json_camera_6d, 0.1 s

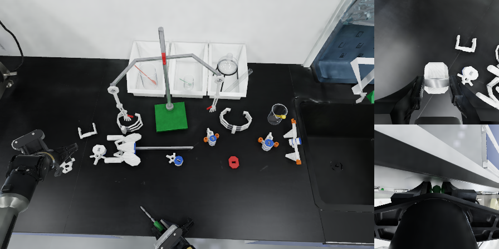R -86 323 763, -63 -31 71, -69 64 -34, 14. L -405 105 757, -23 3 97, 85 -48 21, 35. Camera 839, 0 -47 -88
{"right": {"position": [-0.086, 0.323, 0.763], "rotation": [0.347, 0.702, 0.622, -0.692, 0.640, -0.335], "gripper": 0.014}, "left": {"position": [-0.405, 0.105, 0.757], "rotation": [-0.470, -0.878, -0.088, 0.852, -0.477, 0.213], "gripper": 0.035}}

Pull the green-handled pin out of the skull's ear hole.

{"right": {"position": [-0.092, 0.325, 0.757], "rotation": [0.346, 0.695, 0.631, -0.673, 0.652, -0.349], "gripper": 0.013}, "left": {"position": [-0.433, 0.115, 0.761], "rotation": [-0.515, -0.849, -0.114, 0.814, -0.527, 0.246], "gripper": 0.000}}
